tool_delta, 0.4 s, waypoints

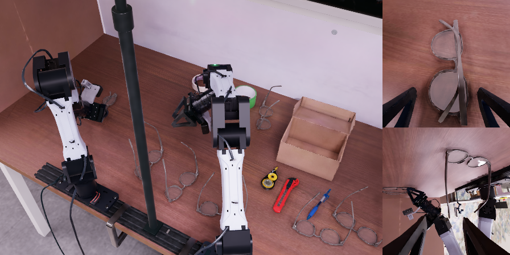R -53 880 888, -80 60 -7, 1 -11 -99, 45. L -361 1001 1062, 26 71 66, 93 -1 -37, 76. Camera 1021, 0 72 70, 100 0 0

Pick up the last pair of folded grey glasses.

R500501500500500499500 L492504512500497497500
